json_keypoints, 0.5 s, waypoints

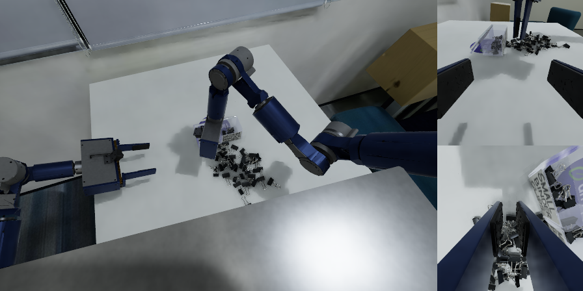R 459 -72 64, 5 10 -99, 91 -42 0, 14. L 464 124 85, 11 -93 -35, -99 -12 0, 86. Base. Head -14 58. Camera 117 -14 655, 51 -13 -85, -25 -97 0
{"right": {"points": [453.3, -83.5, 183.4, 443.4, -64.9, 64.0, 474.6, -79.2, 64.1]}, "left": {"points": [450.0, 235.4, 127.7, 411.2, 117.5, 85.3, 516.4, 130.4, 85.7]}, "base": [0.0, 0.0, 0.000], "head": [-0.245, 1.012]}

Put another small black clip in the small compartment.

{"right": {"points": [425.7, -61.0, 149.5, 410.9, -51.8, 29.5, 439.8, -72.3, 29.6]}, "left": {"points": [450.1, 235.6, 127.6, 411.4, 117.7, 85.1, 516.6, 130.7, 85.4]}, "head": [-0.244, 1.010]}
